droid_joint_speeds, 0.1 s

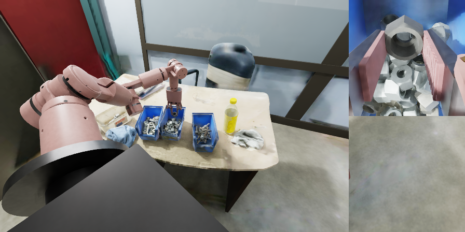R joints -101 83 115 -97 31 45 -16, 584 -454 10, 75 0 -67, 2 -100 2, 81. L joints -121 -62 103 -74 -37 96 -53, 558 556 94, 6 4 -100, 56 -83 0, 28. Torso joints 162. Base. Head 44 42. Camera 41 39 724, 53 53 -67, 70 -71 -1

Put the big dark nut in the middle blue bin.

[0.00, 0.00, 0.00, 0.00, 0.00, 0.00, 0.00, 0.00, 0.02, -0.04, 0.02, 0.08, 0.03, -0.09, 0.02, 1.00, 0.000, 0.000, 0.000, 0.00, 0.00, 0.00]
